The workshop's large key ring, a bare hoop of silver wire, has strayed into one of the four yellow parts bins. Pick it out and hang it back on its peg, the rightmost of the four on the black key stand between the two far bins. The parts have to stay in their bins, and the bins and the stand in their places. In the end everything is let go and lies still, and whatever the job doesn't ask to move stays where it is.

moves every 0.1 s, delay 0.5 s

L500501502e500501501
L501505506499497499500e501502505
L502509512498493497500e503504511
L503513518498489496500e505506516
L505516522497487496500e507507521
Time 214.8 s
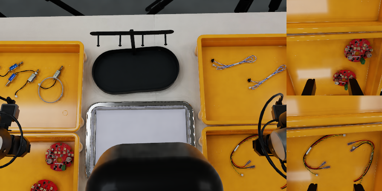C576 R596738274509600503600492497043e603688210 L415732272504598518600497499043e392683211

L506519526496486495500e508507525
L507521529496484495500e510506529
L508521530495483496500e511504531
L508521531494483497500e513503534
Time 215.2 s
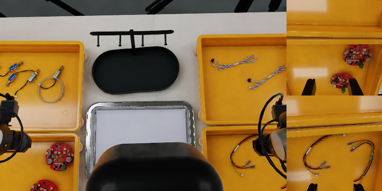C576 R596738274509600503600492497043e603688210 L415735276505598517600494506043e393684214

L507520532494482498500e514501535
L507518531495482499500e514498535
L505515529495483501500e514496534
L503513527495484502500e515494533
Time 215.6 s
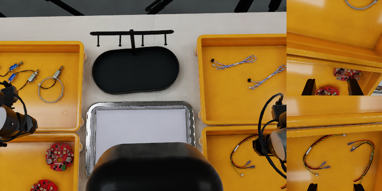C576 R596738274509600503600492497043e603688210 L417744288508599512594488532043e397686226

L502510525495485502500e515493530
L500508522496486503500e514492527
L499505519497487503500e512492522
L498503515498490503500e510492518
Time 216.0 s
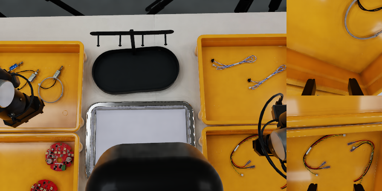C576 R596738274509600503600492497043e603688210 L419752301507600506581491557043e402686240

L498501512499493502500e507494513
L499501507499496501500e504496508
L501501503e502499503
L501500500
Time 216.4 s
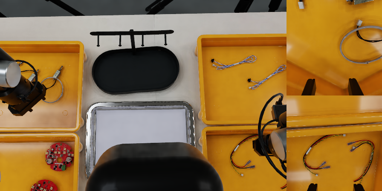C576 R596738274509600503600492497043e603688210 L418755310502600500567498574043e407683251

hold
hold
hold
hold
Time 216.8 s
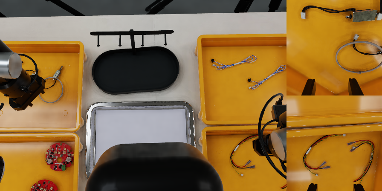C576 R596738274509600503600492497043e603688210 L417756313500600499562501578043e409681255

L500505500500500500476
L501510501500500500476
L502513501500500500486
L503512501
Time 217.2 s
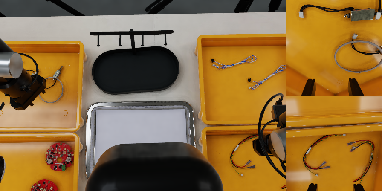C576 R596738274509600503600492497043e603688210 L418756313500600499562500578043e409681256

L503512501
L503512502
L502512502
L502512501
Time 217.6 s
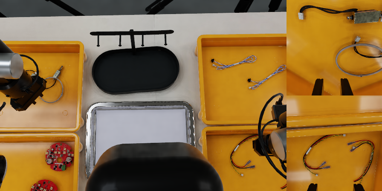C576 R596738274509600503600492497043e603688210 L418758313500600499562501579020e410682256

L502512501
L502512501
L501509501
L501507501
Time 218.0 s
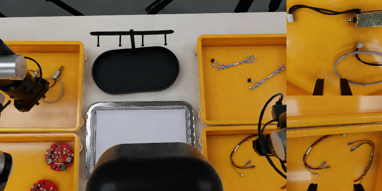C576 R596738274509600503600492497043e603688210 L418764313500600499562501579019e413682258

L501506501
L501504501
L501502501501500500481
L501502500501500501481
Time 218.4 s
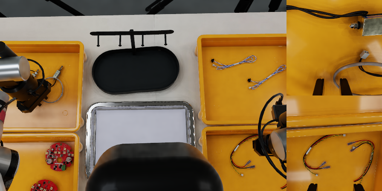C576 R596738274509600503600492497043e603688210 L418769313500600499562501579019e417683260

L500502498500500501493
L499502498
L499502498
L499502498
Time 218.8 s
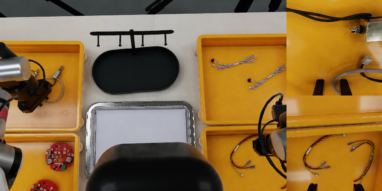C576 R596738274509600503600492497043e603688210 L419770314501600500562500579007e418683261

L499496498
L499490498
L499490500
L500489502503500501497
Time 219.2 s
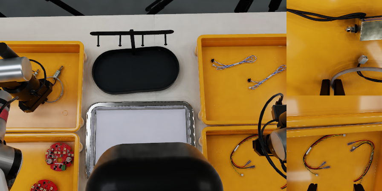C576 R596738274509600503600492497043e603688210 L419770314500600500562500579004e417683260

L500487502506501503497
L499486502510502506497
L499486501512502507497
L500487502513503507497
L501487502513503508497
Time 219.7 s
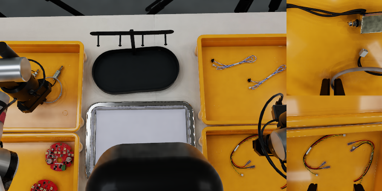C576 R596738274509600503600492497043e603688210 L419767313499600501561500579004e414684256

L503487502513503508497
L505487502513503508497
L506487502513502508497
L507488502513503508497
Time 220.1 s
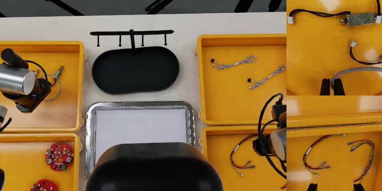C576 R596738274509600503600492497043e603688210 L419762314491599514563495577004e407685249

L508488502513503508497
L508489502513503507497
L509489502513503507497
L510489502513502507497
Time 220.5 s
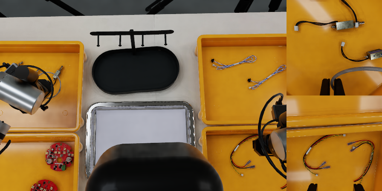C576 R596738274509600503600492497043e603688210 L420756315477591535567489574004e403687240

L511489502513503507497
L511490502513503508497
L511490502513503507497
L511489501512503507497
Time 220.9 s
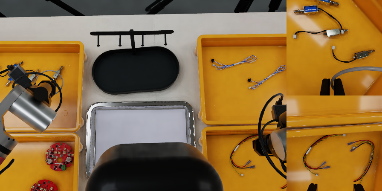C576 R596738274509600503600492497043e603688210 L422751317468579552571484569004e402689235

L510488502513502507497
L511489502513502507497
L508494500507502504497
L504499499
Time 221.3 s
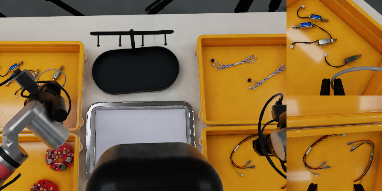C576 R596738274509600503600492497043e603688210 L425747318461565565575481564004e403691231

L501499501
L501499501
L501498501
L501498501
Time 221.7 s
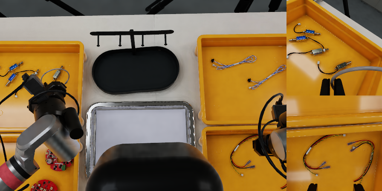C576 R596738274509600503600492497043e603688210 L428742319457548576579479558004e406694229

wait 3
L510501504501501499497e506503504
L535505514503503496497e519509514
L572507524505507493497e538514526
L604500530508512491497e553514535
L627489530511517491497e563509539
L634477523512520493497e567501538
L627469513512520495497e564494532
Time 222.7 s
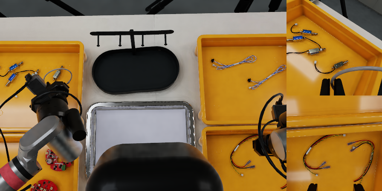C576 R596738274509600503600492497043e603688210 L434743321459547578579476556004e411696232

L603469505512517496497e552491524
L564478500508511498497e533492514
L525491499503504500497e514496505
L505499500
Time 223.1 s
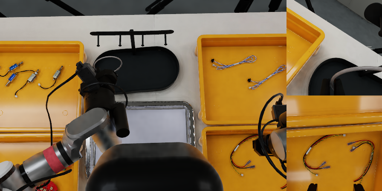C576 R596738274509600503600492497043e603688210 L481740334483538591585460533004e431699245

hold
hold
hold
hold
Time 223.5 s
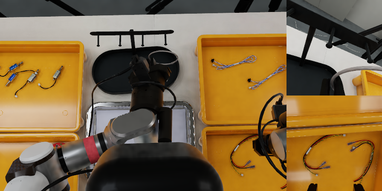C576 R596738274509600503600492497043e603688210 L510730337500527596588454513004e447697253

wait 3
L501501505
L501502509
L501503511
L501503512
L501503512e504492510
L501503512e504491511
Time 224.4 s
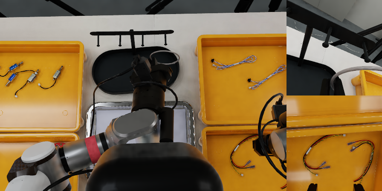C576 R596738274509600503600492497043e603688210 L510731337499527596588454513004e448697254

L501503511
L500503509
L501503508
L500503508
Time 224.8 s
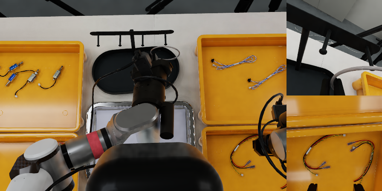C576 R596738274509600503600492497043e603688210 L511732342499527596588454514004e450695256

L500504510
L500505512e506492509
L500505510e505492508
L500504507
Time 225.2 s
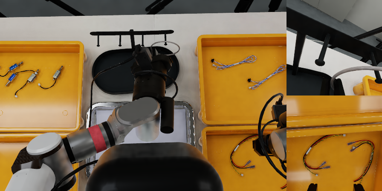C576 R596738274509600503600492497043e603688210 L511734346499527596588454513004e452693259

L500504503
L501503500
L501502500500501500514
L500501500500501500510
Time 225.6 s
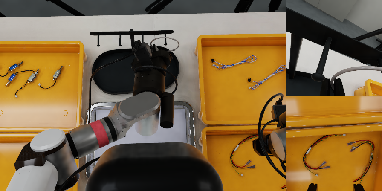C576 R596738274509600503600492497043e603688210 L511736350499527596588454514004e454691260

L499500500500500501506
hold
hold
hold
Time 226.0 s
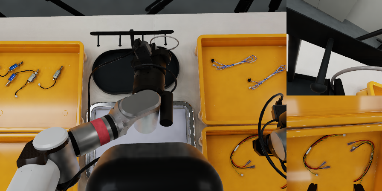C576 R596738274509600503600492497043e603688210 L511737350500527596588454513006e455690261

L499500496
L500499492
L499498489
L498497487e490500502
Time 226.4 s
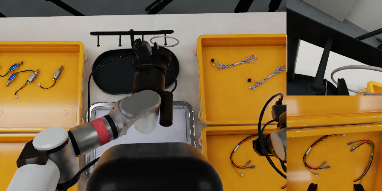C576 R596738274509600503600492497043e603688210 L511737350500527596588455513013e454690261

L498499492e493497504
L499497494
L499495492
L499496491
L498495491
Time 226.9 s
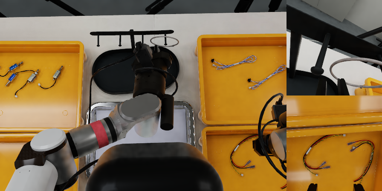C576 R596738274509600503600492497043e603688210 L511736347500527596588455513013e453691261

L499493490
L499495493
L499494494
L498491493
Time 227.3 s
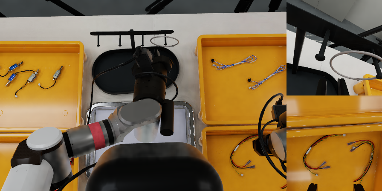C576 R596738274509600503600492497043e603688210 L511734343500527596588455513013e450691261

L499493494
L498492496e495495505
L498489495e494494506
L500491497
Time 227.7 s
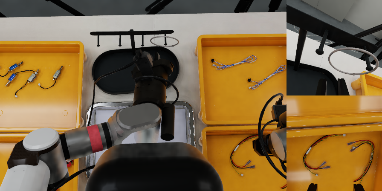C576 R596738274509600503600492497043e603688210 L511731340500527596588455513013e448691261

L500498499
hold
hold
hold
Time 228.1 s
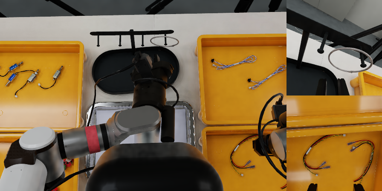C576 R596738274509600503600492497043e603688210 L511727338499527596588455513013e446691262

hold
hold
hold
hold
